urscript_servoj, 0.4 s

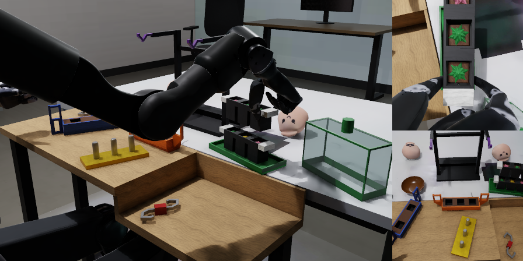R joints -55 -18 -15 29 -70 14 65, 600 -285 126, 6 34 -94, 98 -18 -1, 35, tips -3 92 169, -5 145 185, -15 93 120, -33 96 122, -55 97 119. L joints 15 22 13 -21 -21 -13 -13, 320 254 167, 38 -91 14, 84 40 36, 90, tips -3 89 162, -3 198 157, 8 104 106, 27 105 107, 46 109 110. Camera -155 -801 418, 67 66 -34, 70 -72 -1
servoj([-0.9579, -0.3111, -0.2535, 0.4980, -1.2254, 0.2519, 1.1389]) # right
rq_move(154) # right
set_thumb([-0.003, 0.092, 0.169]) # right
set_index([-0.005, 0.145, 0.185]) # right
set_middle([-0.015, 0.093, 0.120]) # right
set_ring([-0.033, 0.096, 0.122]) # right
set_little([-0.055, 0.097, 0.119]) # right
servoj([0.2564, 0.3773, 0.2254, -0.3693, -0.3639, -0.2243, -0.2314]) # left
rq_move(0) # left
set_thumb([-0.003, 0.089, 0.162]) # left
set_index([-0.003, 0.198, 0.157]) # left
set_middle([0.008, 0.104, 0.106]) # left
set_ring([0.027, 0.105, 0.107]) # left
set_little([0.046, 0.109, 0.110]) # left

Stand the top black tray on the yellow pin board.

servoj([-0.9469, -0.3166, -0.2431, 0.4432, -1.1899, 0.1936, 1.2013]) # right
rq_move(255) # right
